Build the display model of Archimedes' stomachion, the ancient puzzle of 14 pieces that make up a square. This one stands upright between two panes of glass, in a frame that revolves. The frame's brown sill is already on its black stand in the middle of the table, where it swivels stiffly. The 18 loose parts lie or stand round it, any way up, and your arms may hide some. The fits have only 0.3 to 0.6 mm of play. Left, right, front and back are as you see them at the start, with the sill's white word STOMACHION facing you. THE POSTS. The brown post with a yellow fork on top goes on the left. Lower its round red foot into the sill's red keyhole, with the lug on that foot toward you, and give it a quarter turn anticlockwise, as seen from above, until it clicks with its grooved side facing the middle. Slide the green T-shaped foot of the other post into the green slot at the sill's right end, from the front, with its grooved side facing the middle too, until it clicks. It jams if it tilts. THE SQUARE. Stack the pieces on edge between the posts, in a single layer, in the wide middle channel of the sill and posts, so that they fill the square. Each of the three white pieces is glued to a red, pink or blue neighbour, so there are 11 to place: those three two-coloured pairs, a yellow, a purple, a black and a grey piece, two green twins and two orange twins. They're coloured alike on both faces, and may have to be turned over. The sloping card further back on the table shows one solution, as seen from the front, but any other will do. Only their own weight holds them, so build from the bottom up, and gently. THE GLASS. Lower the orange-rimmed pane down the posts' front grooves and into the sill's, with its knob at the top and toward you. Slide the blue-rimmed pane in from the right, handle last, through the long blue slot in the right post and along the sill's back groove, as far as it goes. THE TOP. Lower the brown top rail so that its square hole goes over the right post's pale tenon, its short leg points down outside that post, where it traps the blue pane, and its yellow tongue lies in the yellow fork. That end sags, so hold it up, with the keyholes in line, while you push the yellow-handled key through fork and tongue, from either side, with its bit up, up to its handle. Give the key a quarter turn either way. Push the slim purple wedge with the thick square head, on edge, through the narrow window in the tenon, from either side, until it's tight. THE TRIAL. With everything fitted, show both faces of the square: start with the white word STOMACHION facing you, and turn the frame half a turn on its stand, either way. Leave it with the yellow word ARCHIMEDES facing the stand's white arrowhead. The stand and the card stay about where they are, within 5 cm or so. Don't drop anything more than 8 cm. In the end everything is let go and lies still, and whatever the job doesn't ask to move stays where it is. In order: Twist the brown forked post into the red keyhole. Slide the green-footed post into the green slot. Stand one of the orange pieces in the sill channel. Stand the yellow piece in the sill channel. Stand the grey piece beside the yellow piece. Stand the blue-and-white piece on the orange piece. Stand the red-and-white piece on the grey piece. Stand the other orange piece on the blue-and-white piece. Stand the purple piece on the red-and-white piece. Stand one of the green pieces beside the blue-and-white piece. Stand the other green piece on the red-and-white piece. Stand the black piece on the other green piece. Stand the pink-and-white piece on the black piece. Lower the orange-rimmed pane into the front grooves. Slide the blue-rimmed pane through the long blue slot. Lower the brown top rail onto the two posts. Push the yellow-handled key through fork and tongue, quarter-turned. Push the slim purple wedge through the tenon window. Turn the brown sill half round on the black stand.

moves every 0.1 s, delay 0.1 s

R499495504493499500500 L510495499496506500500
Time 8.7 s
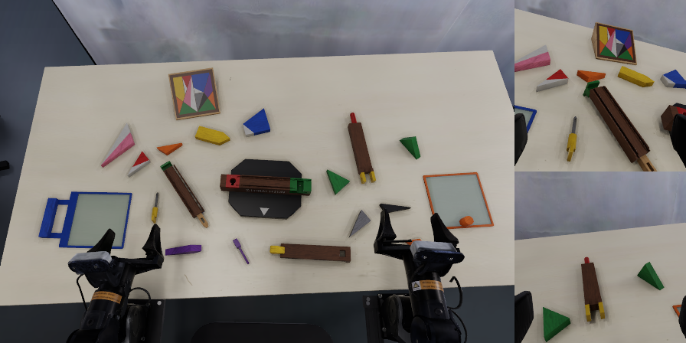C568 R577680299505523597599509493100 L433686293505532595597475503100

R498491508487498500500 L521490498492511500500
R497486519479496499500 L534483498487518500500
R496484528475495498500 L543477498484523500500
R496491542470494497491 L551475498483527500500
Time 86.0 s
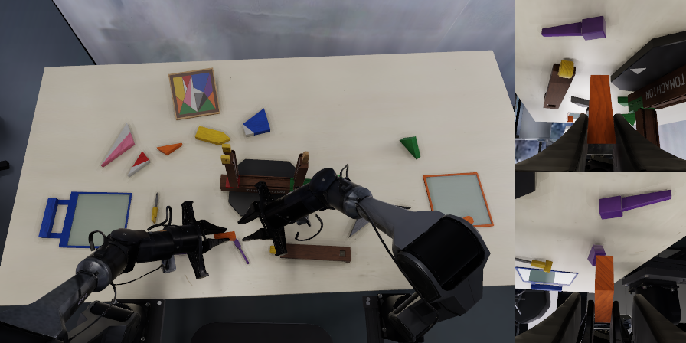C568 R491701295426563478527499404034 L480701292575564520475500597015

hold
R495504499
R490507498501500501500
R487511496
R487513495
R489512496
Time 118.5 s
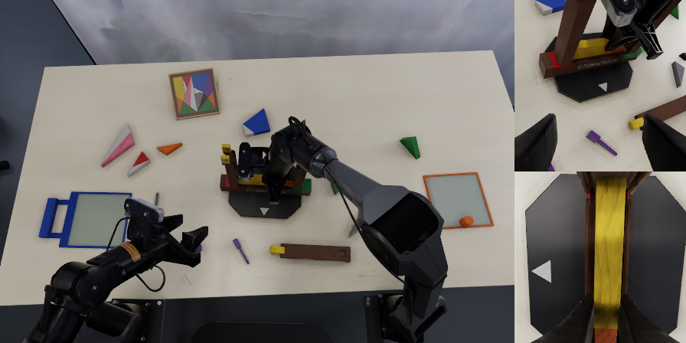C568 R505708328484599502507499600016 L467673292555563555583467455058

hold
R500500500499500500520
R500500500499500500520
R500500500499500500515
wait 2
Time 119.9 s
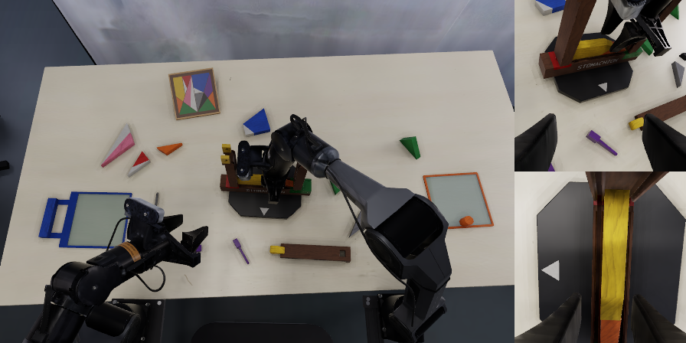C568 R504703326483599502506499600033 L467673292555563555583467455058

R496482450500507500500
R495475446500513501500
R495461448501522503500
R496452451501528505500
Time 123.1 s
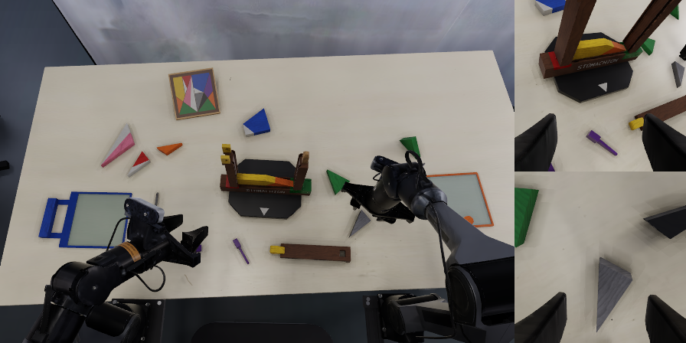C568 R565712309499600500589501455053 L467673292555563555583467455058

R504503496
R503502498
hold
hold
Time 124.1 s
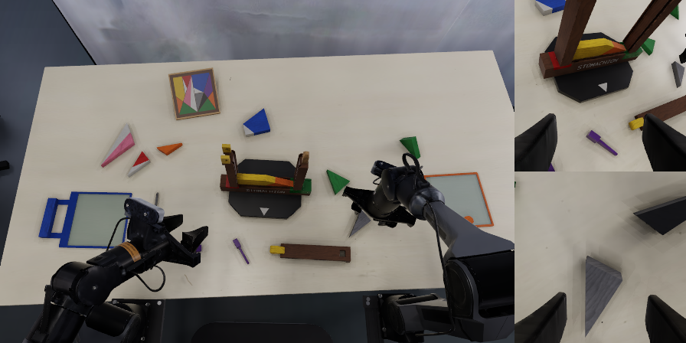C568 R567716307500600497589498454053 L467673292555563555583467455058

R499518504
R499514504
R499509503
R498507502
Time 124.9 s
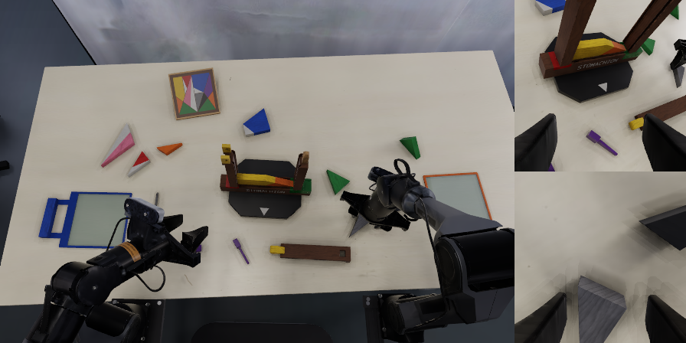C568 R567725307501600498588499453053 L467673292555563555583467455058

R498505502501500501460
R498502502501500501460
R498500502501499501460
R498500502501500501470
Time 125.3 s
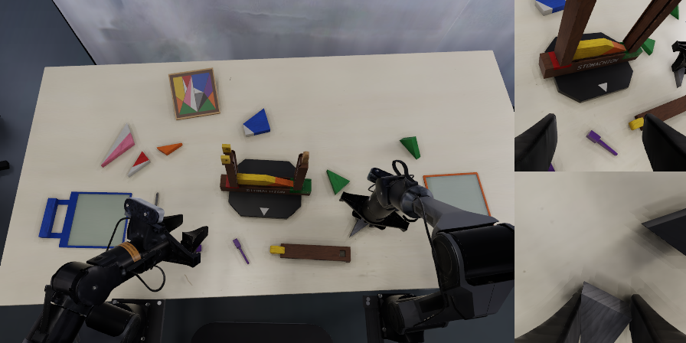C568 R567726307501600498588499452031 L467673292555563555583467455058

R498500502501500501470
R498500502501499500470
R498500502
R498500502
R498500502
R498500502
R499500502
R499500502
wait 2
R499492501
R499484500
R493479502501500502490
R487475503502501504490
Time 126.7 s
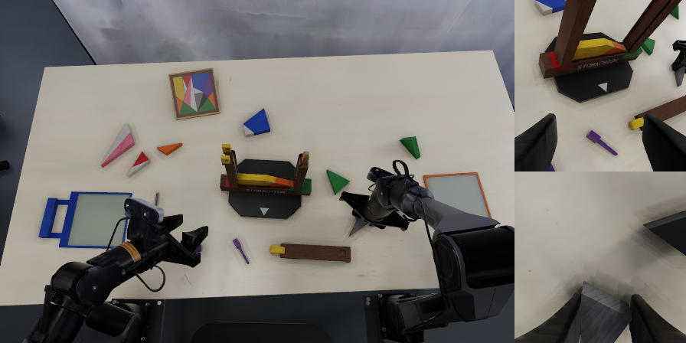C568 R567724308500600500588500453031 L467673292555563555583467455058

R476472504504501507490
R467469505505501509490
R456464504506500512490
R449460502507499515490
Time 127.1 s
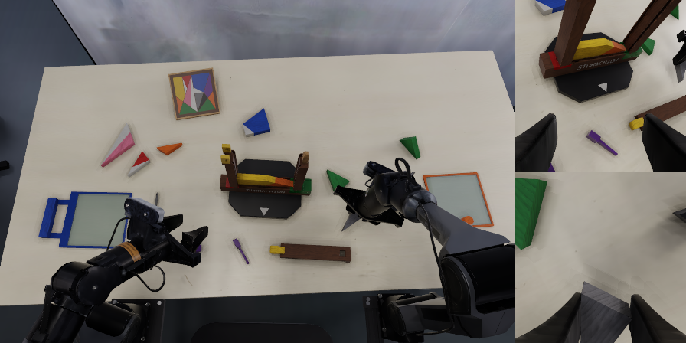C568 R559717310493600505588508453031 L467673292555563555583467455058

R443455498507499518490
R441453494506498519490
R440451489505497520490
R440451486504496521490
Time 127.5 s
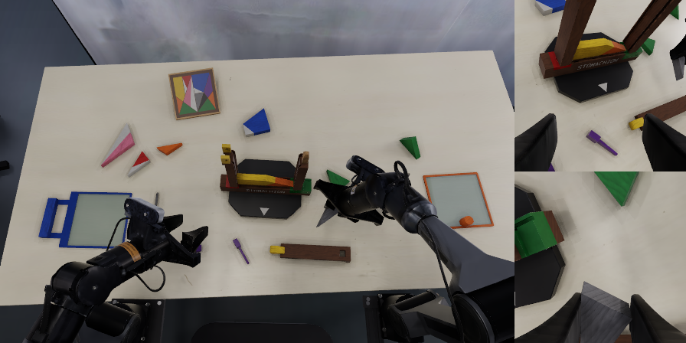C568 R541704309475596512585528456031 L467673292555563555583467455058

R440452481502495522490
R441452478501493522490
R440454476500491522490
R439456474499489522490
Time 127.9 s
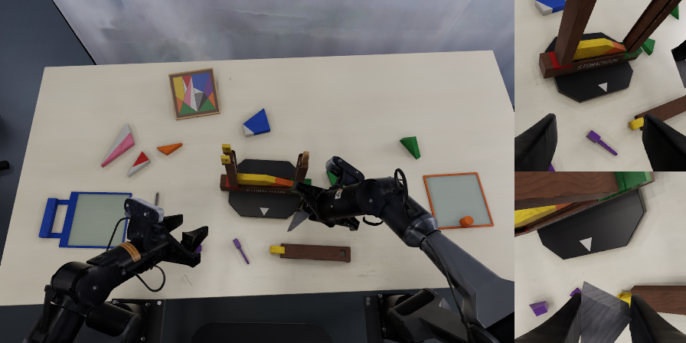C568 R522691303453588512579548461031 L467673292555563555583467455058

R435463475498488522490
R432468476497488523490
R431487484495490519490
R432504493495492516490
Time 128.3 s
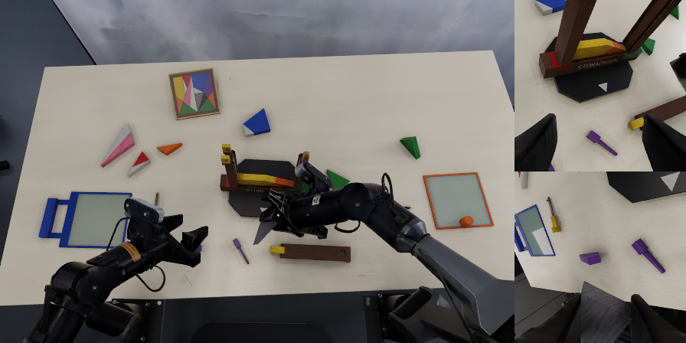C568 R501682295433575502570564468031 L467673292555563555583467455058

R439523501495495510490
R445534505496497507490
R456538505497498504490
R464537504499499502490
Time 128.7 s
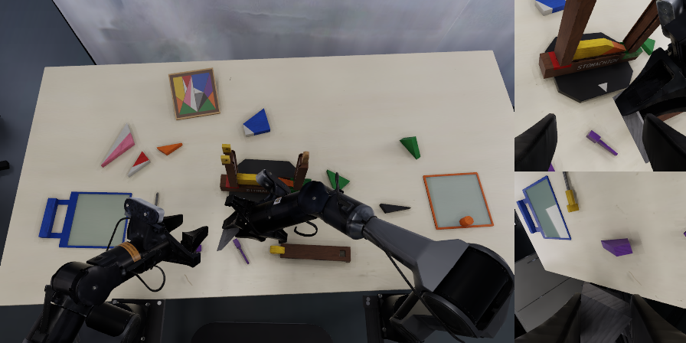C568 R483692294427568494566568467031 L467673292555563555583467455058

R473530503499500501490 L499511498493498499500
R478523502 L498523495487497498500
R486510501 L498535491478494496493
R491500500 L499543486472493494493
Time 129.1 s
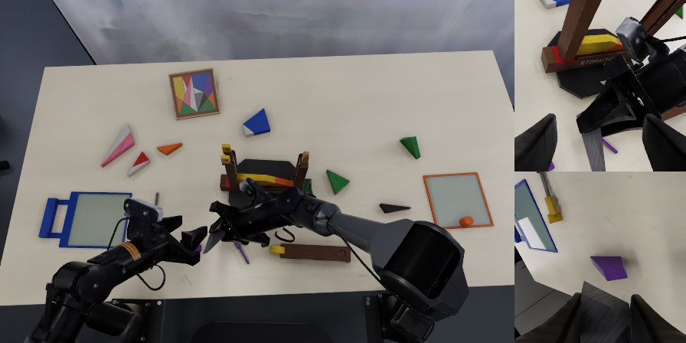C568 R475704294428569493567566466031 L466676292554566553584463460057

R494494500 L501542483469492490482
R495493500 L502539481468491488486
R495493500 L505530482472492486489
R496494499 L506523484475492486500
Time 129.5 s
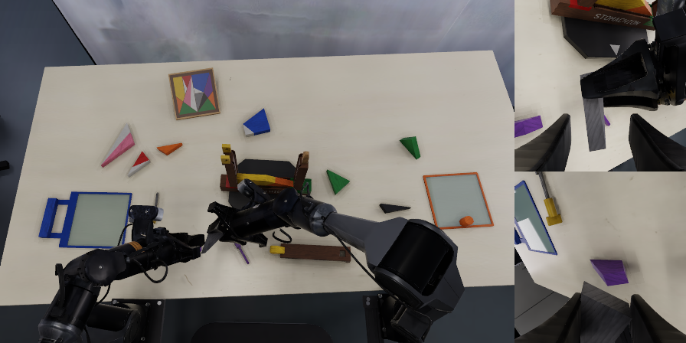C568 R474705295428569494566567466031 L465689288556574537583446484038

R497496498 L507515487480494487500
R499497498 L508510489483495488500
R499498498 L507505491489497491500
L505502494494499494500
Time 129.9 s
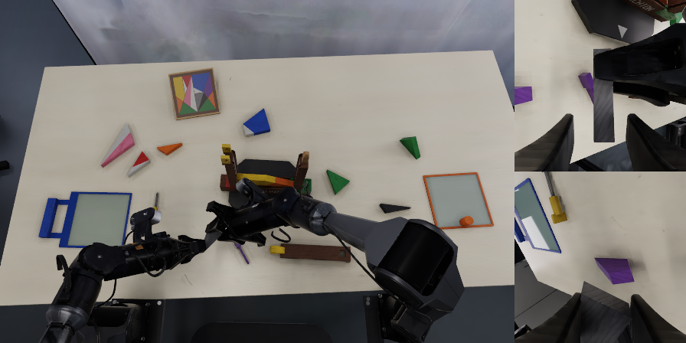C568 R473704295427568493566568466031 L466695285562573529576435503035

L504500495496501497500
L504500496497502498500
L504500496497502498500
L504500496497501498500
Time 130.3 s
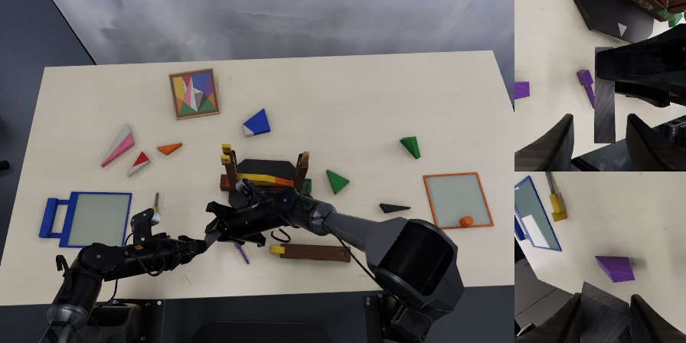C568 R473704294427568493566568466031 L466695285563573528575434505034

L503499497498501498500
L502499498
L502499499
hold
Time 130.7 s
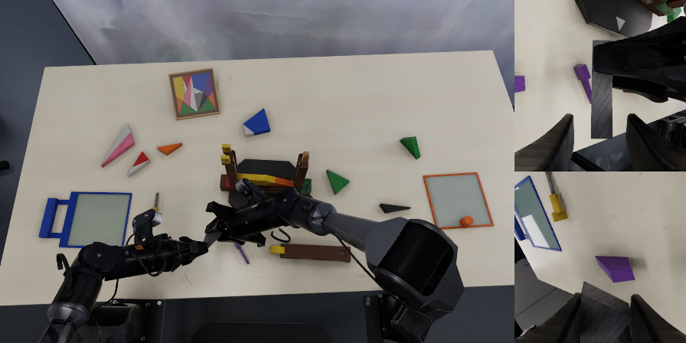C568 R473704294427568493566568466031 L467695284564572525574432506034

hold
hold
L504505502500501500500
L508509504
L507508504500501501500
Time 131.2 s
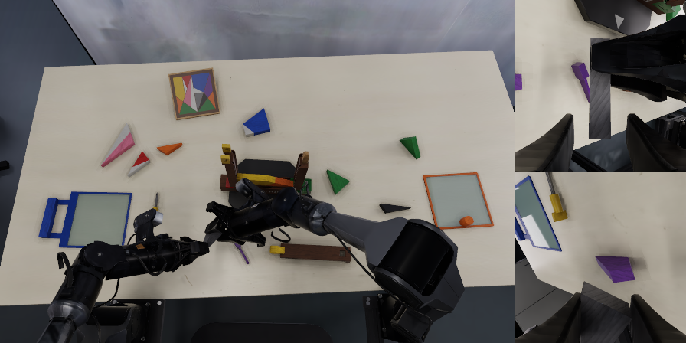C568 R473704294427568493566568466031 L468695284566572524573432506034

L506509505
L505510504
L506510504
L504509504501500501500
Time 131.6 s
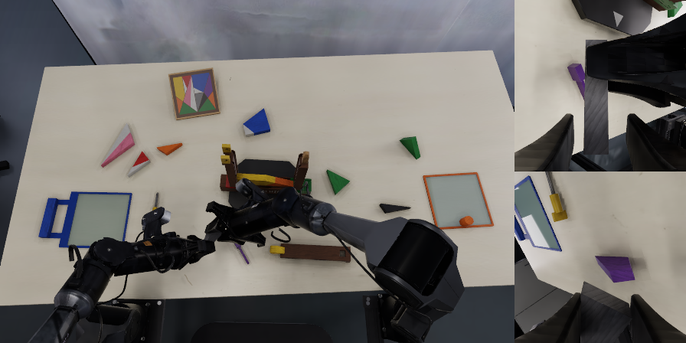C568 R473704294427568493566568466031 L471698285566572523573432505034

L504508504
L504509503
L504509503
L503508502
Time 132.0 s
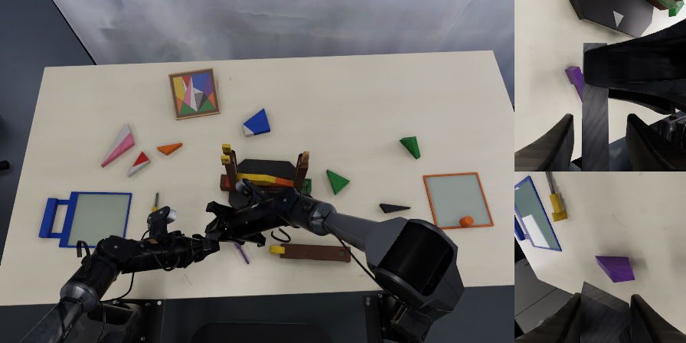C568 R473704294427568493566568466031 L473700286566572522573432505034

L501506502501499501466
L499504501501499501466
L498504501501499501480
L499502500500500501486
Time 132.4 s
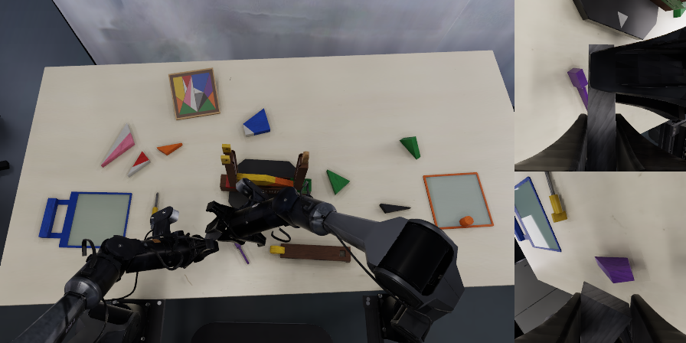C568 R473704295427568493566568466031 L474702286565572523573432505015

L499502500500500501486
L499501500500500501486
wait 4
R500499500500500500524
R500499500500500500524
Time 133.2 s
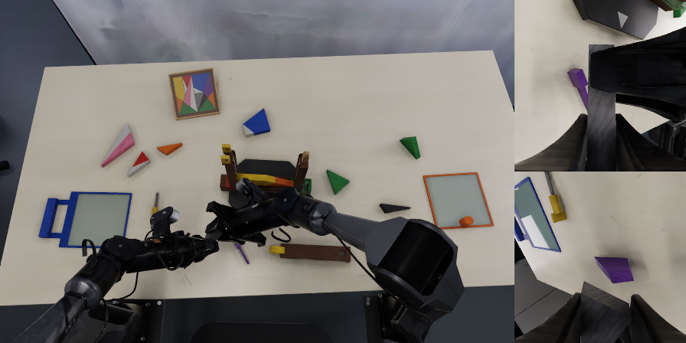C568 R473704295427568493566567466032 L474702286565572523573432505015

R500499500500500500520
hold
hold
hold
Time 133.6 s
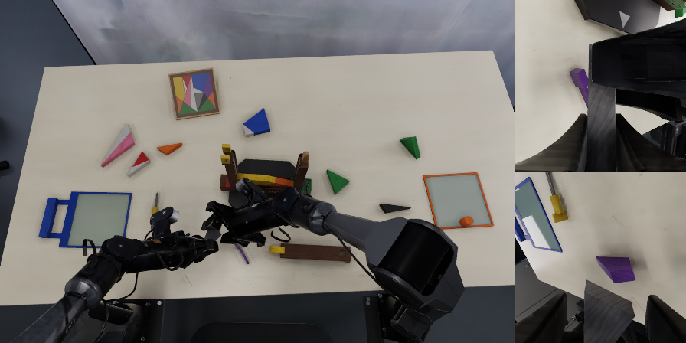C568 R473704295427568493565567466053 L474702286565573523574433505015

hold
R509495500
R517488500
R525483501
R530482502
R522489501 L500500497504505502490
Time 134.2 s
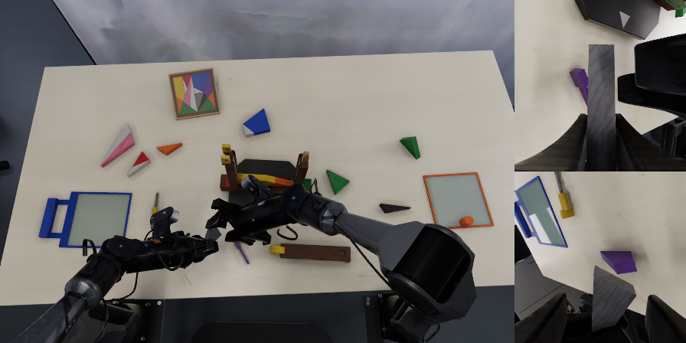C568 R477699295426567493565569467053 L474702286565573523574433505015

R513497500 L501500494509511504490
R506503499 L500501491515518507490
R505504500 L498501490520522509490
R505504500 L496502490523526511490
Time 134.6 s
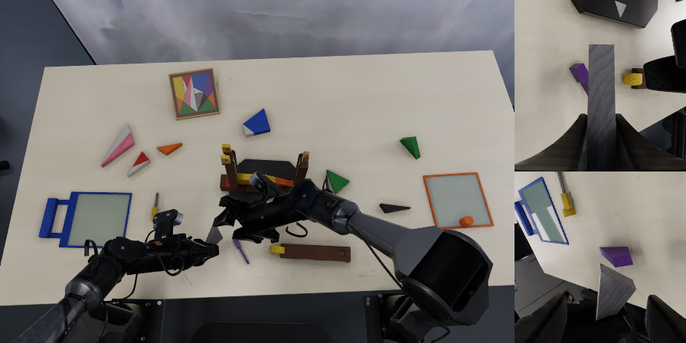C568 R480696295426567493565568467053 L474703284564574521577436491015

R504503500 L495503490524528511490
R503503501 L495503490525529512490
R502501501 L495502491526530512490
L495501493526529511490
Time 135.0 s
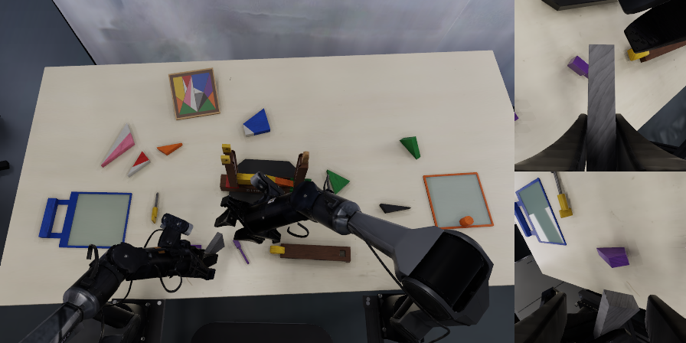C568 R481697295426567493565568466053 L473703280561577519575452453015

L494501494526529510490
L495500495524526509490
L495500496522523508490
L496500498518519507490
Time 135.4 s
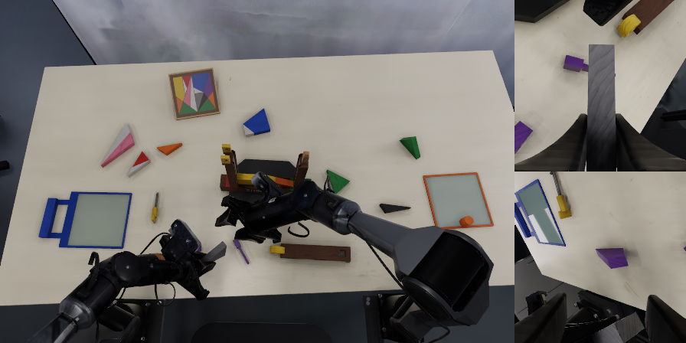C568 R481697295427568493566568466053 L472703278558579520559476423015

L497499499515515506490
R499498498505494500500 L498499500510509503490
R498495497510488501500 L499499501506505501490
R496492495517480502500 L499499502504502500490
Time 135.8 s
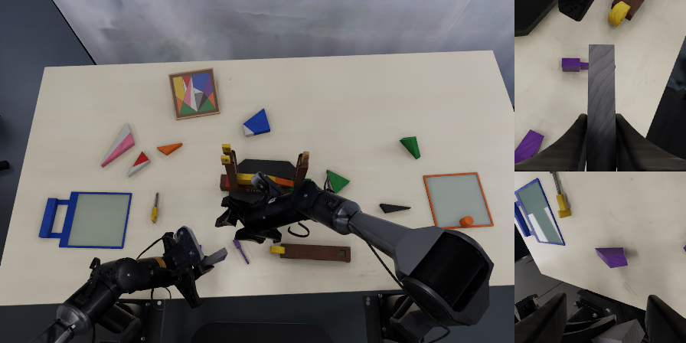C568 R482697295427568492566568469053 L471704277557579521547490412015

R494488494521475503500 L499499502
R493486494525471504500
R493485493527468505500
R494486492528467506500
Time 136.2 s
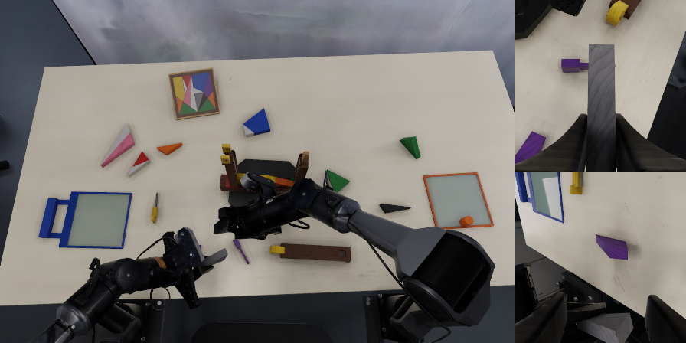C568 R481694293428568487568573502053 L471704277557579521545492411015

R495486492528467506500
R496486492528467506491
R496486492528467506491
R497487492528467507490
